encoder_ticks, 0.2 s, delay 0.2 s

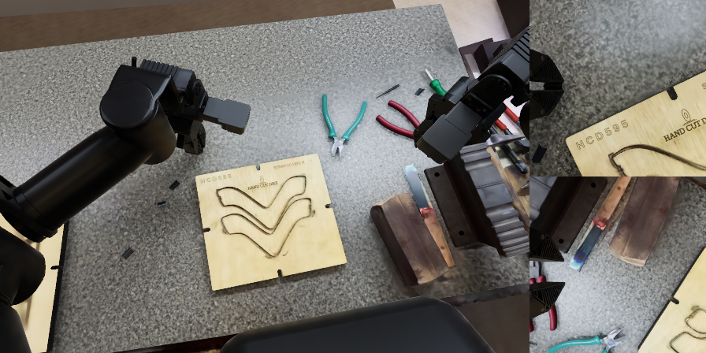R joints -47 -68 44 -118 14 2 98, 389 -293 164, 0 0 -100, 77 64 0, 23. L joints -61 37 -72 -93 -25 32 -87, 485 156 35, -1 0 -100, -94 35 1, 9. Camera 154 36 779, 31 -3 -95, -9 -100 0
1508,1273,2543,708,2202,2067,3166,23,1349,2465,1225,987,1763,2415,1054,9

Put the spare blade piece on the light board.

1508,1273,2543,708,2202,2067,3166,23,1344,2470,1229,979,1765,2417,1051,1
